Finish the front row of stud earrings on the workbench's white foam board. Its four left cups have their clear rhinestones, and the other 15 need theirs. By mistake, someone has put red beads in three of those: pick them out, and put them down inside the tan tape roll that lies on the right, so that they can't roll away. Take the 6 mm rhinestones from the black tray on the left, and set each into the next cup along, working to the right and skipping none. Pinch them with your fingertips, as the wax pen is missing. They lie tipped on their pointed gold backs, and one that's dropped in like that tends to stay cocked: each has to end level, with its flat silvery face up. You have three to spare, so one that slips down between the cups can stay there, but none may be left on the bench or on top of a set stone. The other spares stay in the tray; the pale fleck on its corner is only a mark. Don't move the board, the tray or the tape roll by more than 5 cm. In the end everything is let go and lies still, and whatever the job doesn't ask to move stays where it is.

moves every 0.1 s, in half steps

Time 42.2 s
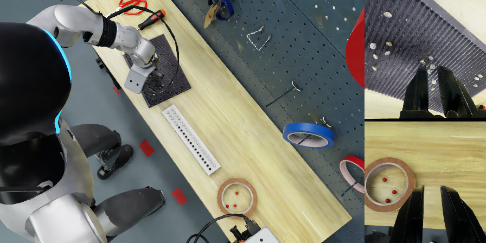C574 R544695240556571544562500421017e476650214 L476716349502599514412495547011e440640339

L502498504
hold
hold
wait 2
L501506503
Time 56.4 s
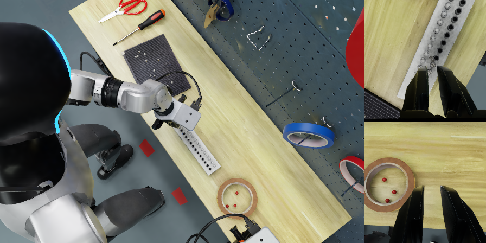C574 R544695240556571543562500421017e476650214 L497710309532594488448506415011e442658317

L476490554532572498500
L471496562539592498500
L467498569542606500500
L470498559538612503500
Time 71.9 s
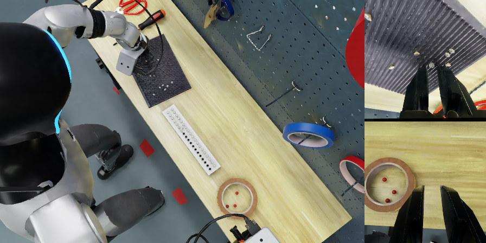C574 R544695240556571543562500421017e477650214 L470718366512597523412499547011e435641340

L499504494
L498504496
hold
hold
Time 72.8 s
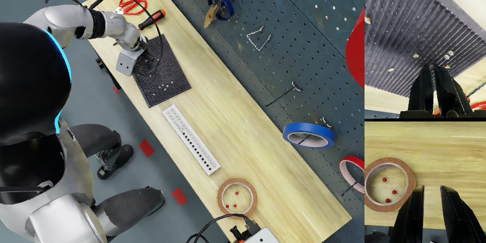C574 R544695240556571543562500421017e477650214 L470718365511597523412499547005e435641340

hold
hold
L500500500500500500507
L500486500
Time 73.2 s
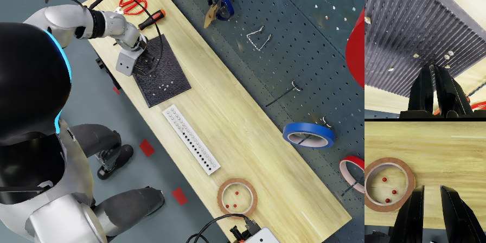C574 R544695240556571543562500421017e477650214 L470718365511597523412499547005e435641340

L500472500
L513452475493484493500
L526442450486466484500
L549456413475440473500
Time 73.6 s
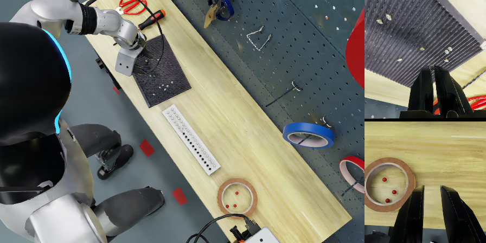C574 R544695240556571543562500421017e477650214 L471712361512597520407504537005e430639341

L562474392466424467500
L567486384461412469500
L569486385458410469500
L564486392457410474500
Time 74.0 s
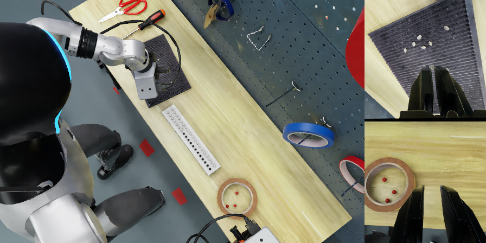C574 R544695240556571543562500421017e477650214 L482710339523597506404524486005e429648336

L561486390454410479500
L555488395453410485500
L554490393449412487500
L550492397449412492500
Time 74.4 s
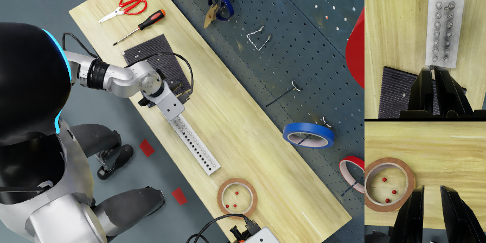C574 R544695240556571543562500421017e477650214 L493709318533594493428520433005e435657323

L552494396448412494500
L538502420455426500500
L529508433463442503500
L515516465479468504500
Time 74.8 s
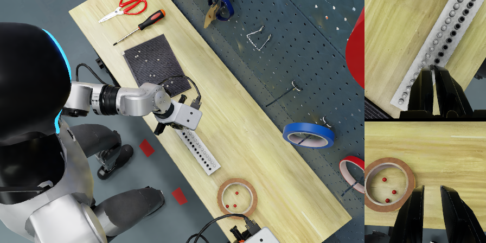C574 R544695240556571543562500421017e477650214 L500710304539591484463500407005e441661309

L503524483490486501500
L500516496
L504504486
L508494484
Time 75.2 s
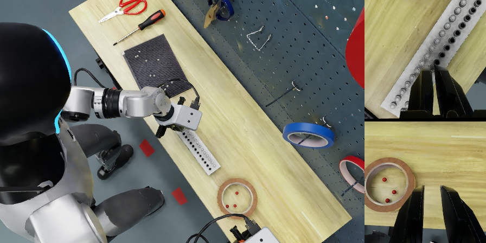C574 R544695240556571543562500421017e477650214 L500713304539591485467499406005e441662306

L506494483
L505494484
L505494484
L505494489
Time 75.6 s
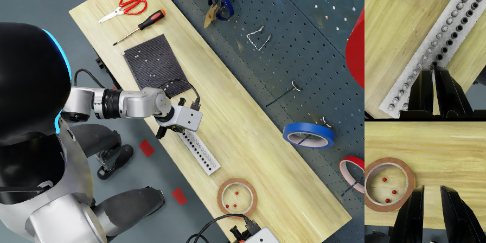C574 R544695240556571543562500421017e477650214 L500713303540590484467498406005e441662306

L504496490
L501496494
L502498497
hold
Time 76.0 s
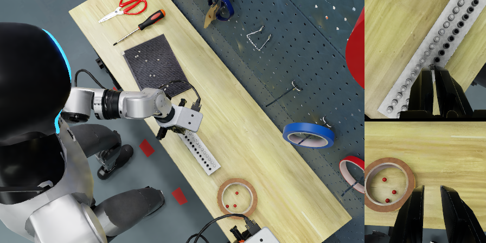C574 R544695240556571543562500421017e477650214 L501712303541590483466498406005e441662306

hold
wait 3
L500506500
L498512499
L498516499
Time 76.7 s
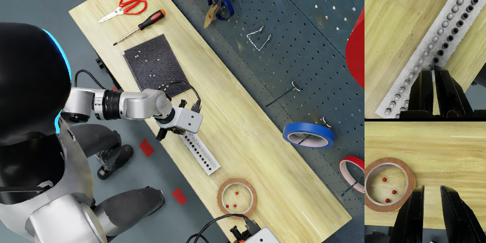C574 R544695240556571543562500421017e477650214 L501713302540590483466498406005e442662306

L497514501
L499508502
L499504502
hold
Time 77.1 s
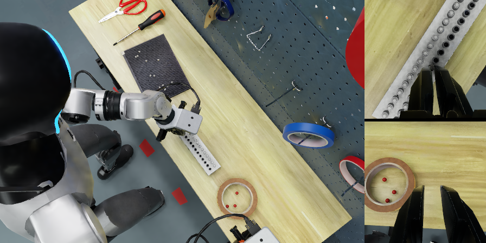C574 R544695240556571543562500421017e477650214 L500715302540590483465498406005e441662305

hold
hold
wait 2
L497500501500500500514
L498500499500500500506
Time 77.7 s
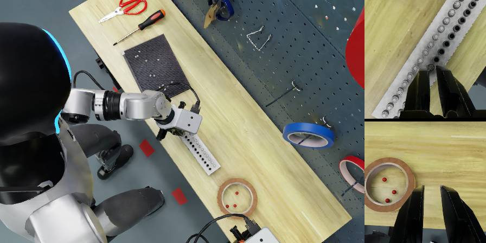C574 R544695240556571543562500421017e477650214 L500715302540590483466498406011e441662305

hold
hold
hold
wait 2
L501486503
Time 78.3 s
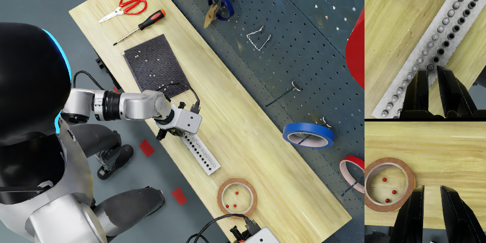C574 R544695240556571543562500421017e477650214 L500714302540590483466498406011e441662306

L501472503
L487468525500496507500
L472472549503490514500
L454482587507482523500
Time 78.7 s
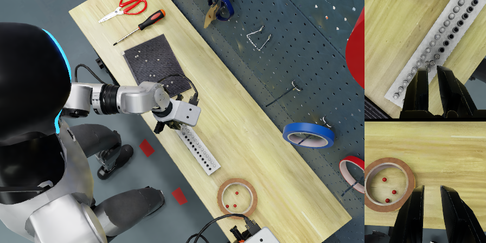C574 R544695240556571543562500421017e477650214 L497710307536592485469496405011e441661310

L441490607507476528500
L432498622507472530500
L434498619505472529500
L432500622507470530500
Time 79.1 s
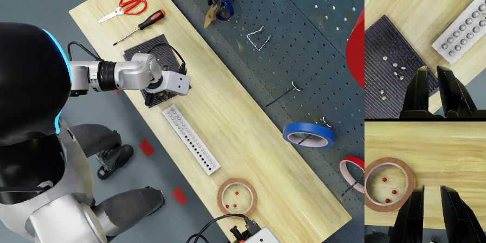C574 R544695240556571543562500421017e477650214 L487709326523597494482498402011e439658320

L430502621509470531500
L440520602506474525500
L450538582505478519500
L471542548503486511500
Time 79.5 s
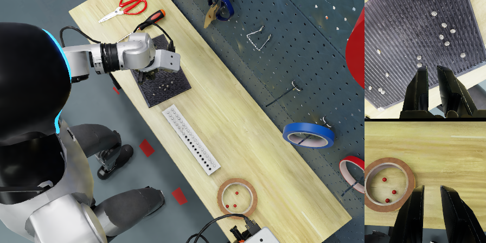C574 R544695240556571543562500421017e477650214 L476713344506600501497501400011e440654326

L487534529502492504500
L498518511
L499506509
L500500507
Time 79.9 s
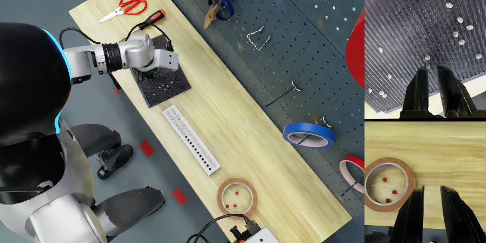C574 R544695240556571543562500421017e477650214 L475716346506600502498502400011e441655325

L499498506
L499498506
L499498506
L499498506
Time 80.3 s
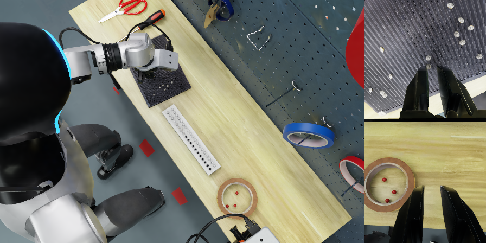C574 R544695240556571543562500421017e477650214 L475716346506600502499502400011e441655325

L499498506
L500500504
hold
hold
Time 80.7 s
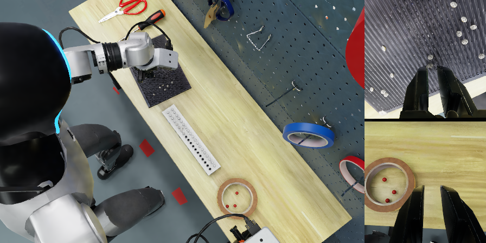C574 R544695240556571543562500421017e477650214 L475716347506600502499502400011e441654326

hold
hold
L499504502
L497510501
L497514501
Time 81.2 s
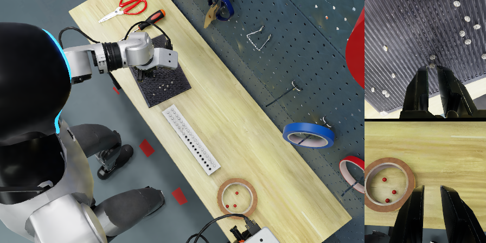C574 R544695240556571543562500421017e477650214 L475717347506600503499503400011e441654326

L499512497
L499508494
L500502496
L502502497
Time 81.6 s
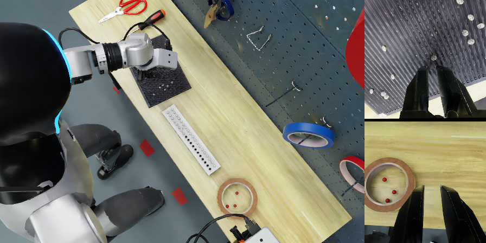C574 R544695240556571543562500421017e477650214 L474718347506600502500502400011e441655325

L502502497
L502502497
hold
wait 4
L500500500500500500495
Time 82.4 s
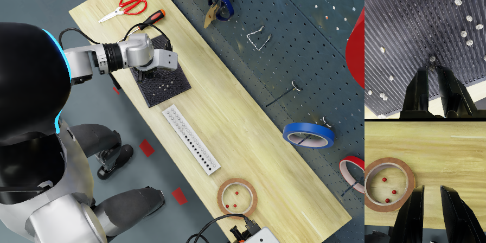C574 R544695240556571543562500421017e477650214 L475718347506600502499502400009e441655325

L498500499500500500495
L498500499500500500495
hold
hold
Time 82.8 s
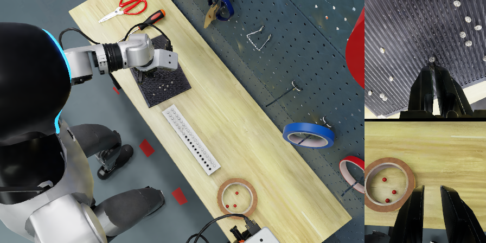C574 R544695240556571543562500421017e477650214 L475718347506600502499502400005e441655325

hold
L499500502502500501507
L499486502
L500472500
L517452473495508490500
L528440451492514483500
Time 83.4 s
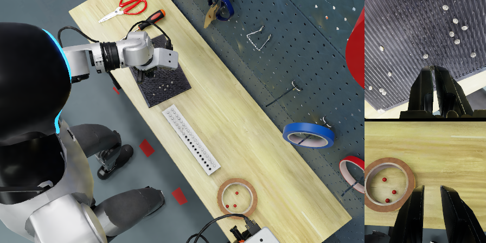C574 R544695240556571543562500421017e477650214 L475715345507600500499500400005e439655326

L551456414488524467500
L567476391485530456500
L578490377484534446500
L587488382486534439500
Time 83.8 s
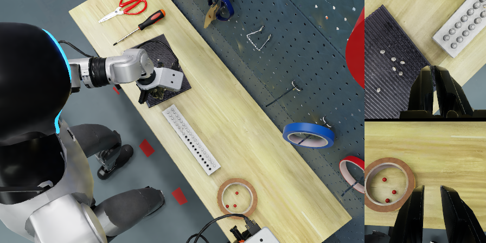C574 R544695240556571543562500421017e477650214 L484710327528595488482493402005e434659321

L587488378488534436500
L586488377490532435500
L574490395494526445500
L563494410495522455500
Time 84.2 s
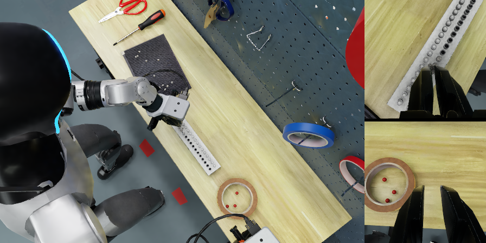C574 R544695240556571543562500421017e477650214 L500709305558577474461498408005e430664309

L533512447498512477500
L513522471497508489500
L502518485
L503506488
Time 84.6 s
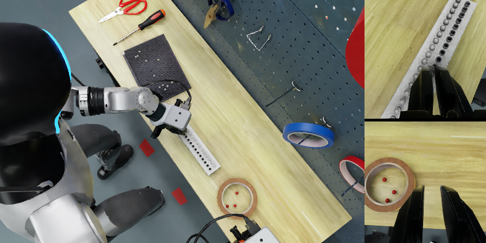C574 R544695240556571543562500421017e477650214 L502713301562573472458501409005e431664307

L504498490
L504498490
L502498489
L502498489
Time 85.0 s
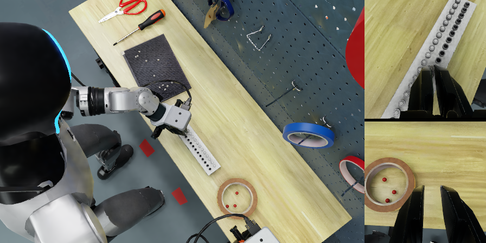C574 R544695240556571543562500421017e477650214 L502713301562573471457501410005e431664307

L502498492
L501498494
L500498496
hold
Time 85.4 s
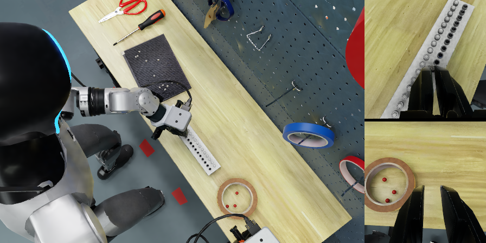C574 R544695240556571543562500421017e477650214 L502712300562572470457500410005e431664307

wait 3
L498506499
L498512499
L498518499
L498514499
L500506500
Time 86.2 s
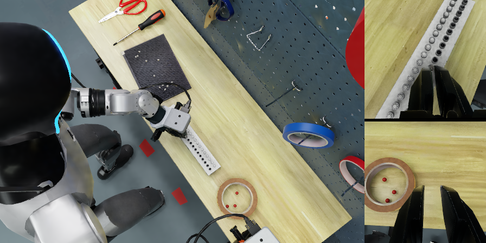C574 R544695240556571543562500421017e477650214 L502714300562573470457500410005e431664307

hold
hold
hold
L502500501500500500514
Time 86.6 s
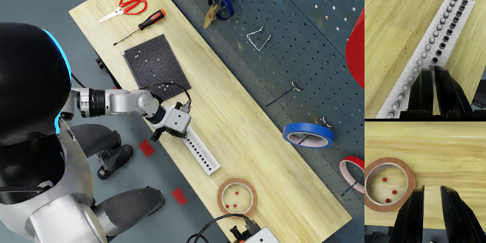C574 R544695240556571543562500421017e477650214 L502714300562572470457500410007e431664307

L502500501500500500506
hold
hold
hold
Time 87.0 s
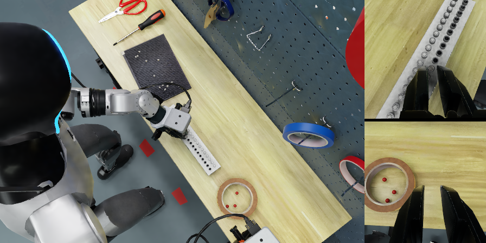C574 R544695240556571543562500421017e477650214 L502714300562572470457500410011e431664307

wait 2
L500486500
L500472500
L490468527507496511500
L478474559514494523500
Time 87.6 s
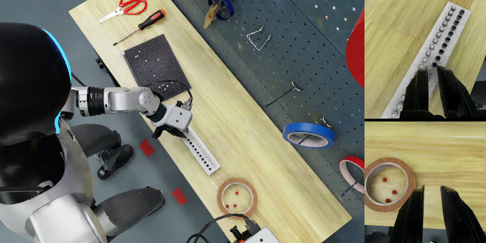C574 R544695240556571543562500421017e477650214 L502710301561574471458499409011e432664309

L460486602526490542500
L451494629534488552500
L444502644536484560500
L436508649537480563500
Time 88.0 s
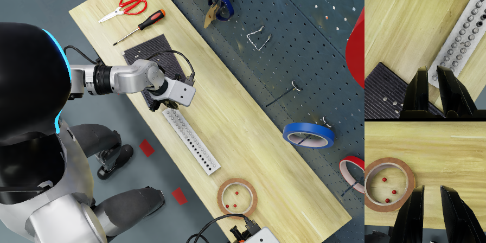C574 R544695240556571543562500421017e477650214 L496708323538592490462505408011e437659319

L440528628532482555500
L450544603526486542500
L466548563515490526500
L482538536510494511500
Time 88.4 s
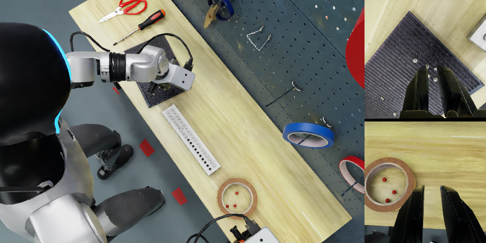C574 R544695240556571543562500421017e477650214 L488715337516599503466509406011e443655323

L495520516
L499504513
L497500512
L498498511
